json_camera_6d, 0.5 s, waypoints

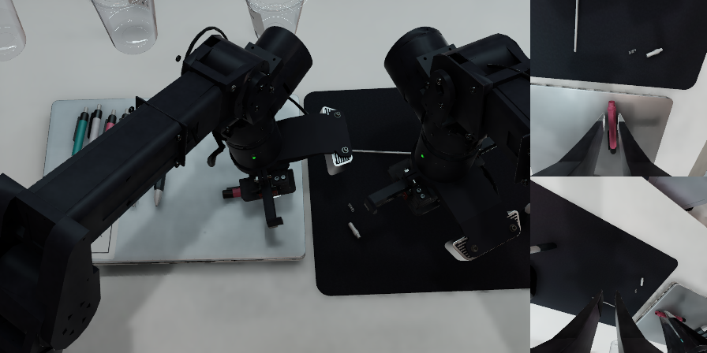R 181 25 834, 3 45 89, -89 42 -18, 17. L 10 8 898, 20 42 88, 14 88 -45, 19. Camera 849, -2 -44 -90
{"right": {"position": [0.181, 0.025, 0.834], "rotation": [0.461, 0.785, -0.415, -0.887, 0.424, -0.183], "gripper": 0.017}, "left": {"position": [0.010, 0.008, 0.898], "rotation": [0.969, -0.213, -0.123, 0.137, 0.883, -0.450], "gripper": 0.019}}

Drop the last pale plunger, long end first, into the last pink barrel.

{"right": {"position": [0.180, 0.025, 0.834], "rotation": [0.460, 0.785, -0.414, -0.887, 0.424, -0.183], "gripper": 0.017}, "left": {"position": [0.007, 0.011, 0.903], "rotation": [0.973, -0.206, -0.106, 0.138, 0.883, -0.449], "gripper": 0.000}}
